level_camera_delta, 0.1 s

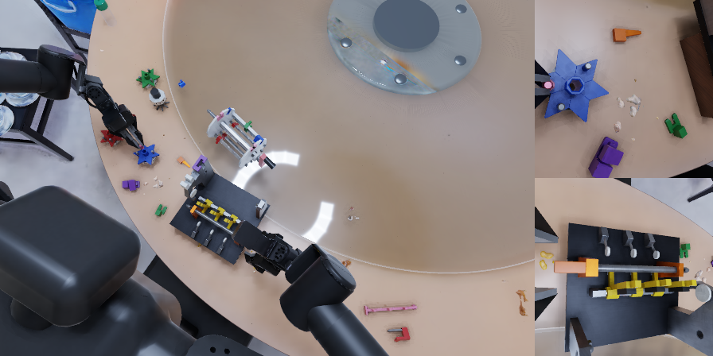R -30 857 87, -43 87 26, 51 0 86, 43. L -411 957 424, 31 87 -39, -80 2 -60, 6. Camera 1010, 0 95 30, 100 0 0

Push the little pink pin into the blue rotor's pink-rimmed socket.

R500500500500500500501 L509503503500519501494
